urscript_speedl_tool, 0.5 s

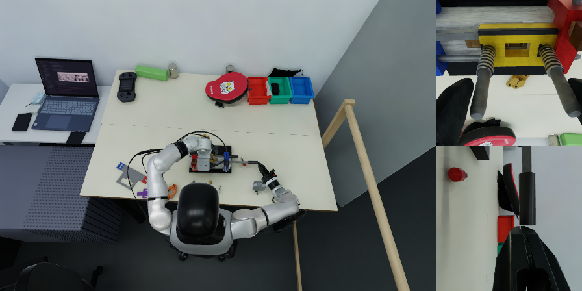R 217 1048 467, -49 4 87, -2 -100 4, 0. L -37 990 495, 0 96 26, -100 0 1, 79. Camera 1126, 2 88 48, 100 -2 0

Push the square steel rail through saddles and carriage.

speedl(in_tool([0.022, -0.001, 0.015, 0.00, 0.00, 0.00]), a=5) # right
rq_move(255) # right
speedl(in_tool([0.000, 0.000, 0.000, 0.00, 0.00, 0.00]), a=5) # left
rq_move(5) # left
